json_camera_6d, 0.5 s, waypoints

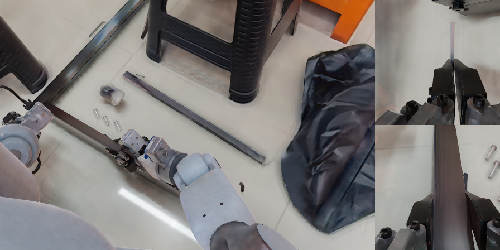R -196 54 984, -74 -18 65, 51 -77 38, 28. L -438 -11 1015, -34 -19 92, 66 65 38, 3. Camera 951, 0 -45 -89
{"right": {"position": [-0.196, 0.054, 0.984], "rotation": [-0.428, -0.616, -0.662, 0.515, -0.768, 0.381], "gripper": 0.028}, "left": {"position": [-0.438, -0.011, 1.015], "rotation": [0.675, -0.733, 0.091, 0.658, 0.652, 0.377], "gripper": 0.003}}

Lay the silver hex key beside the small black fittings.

{"right": {"position": [-0.196, 0.055, 0.984], "rotation": [-0.428, -0.616, -0.661, 0.514, -0.768, 0.382], "gripper": 0.050}, "left": {"position": [-0.430, -0.046, 0.958], "rotation": [0.585, -0.811, -0.001, 0.808, 0.583, 0.077], "gripper": 0.000}}
